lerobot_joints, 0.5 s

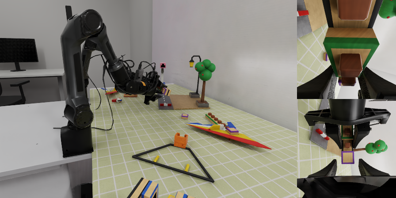R joints 23 93 -26 -5 -50 -73, 373 -128 128, 87 42 -25, 32 -10 94, 48. L joints -43 115 -65 -16 -30 -87, 415 -76 120, 76 -57 -31, 31 -9 94, 31. Camera 32 -842 319, 35 89 -28, 93 -36 1
{"right_j1.pos": 23.4, "right_j2.pos": 92.5, "right_j3.pos": -25.9, "right_j4.pos": -5.3, "right_j5.pos": -50.1, "right_j6.pos": -73.4, "right_grip.pos": 48, "left_j1.pos": -42.9, "left_j2.pos": 114.5, "left_j3.pos": -64.9, "left_j4.pos": -16.1, "left_j5.pos": -29.6, "left_j6.pos": -87.0, "left_grip.pos": 31}

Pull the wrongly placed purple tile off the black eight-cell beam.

{"right_j1.pos": 23.7, "right_j2.pos": 96.3, "right_j3.pos": -29.7, "right_j4.pos": -4.6, "right_j5.pos": -50.2, "right_j6.pos": -74.1, "right_grip.pos": 48, "left_j1.pos": -42.9, "left_j2.pos": 114.5, "left_j3.pos": -64.9, "left_j4.pos": -16.1, "left_j5.pos": -29.6, "left_j6.pos": -87.0, "left_grip.pos": 0}
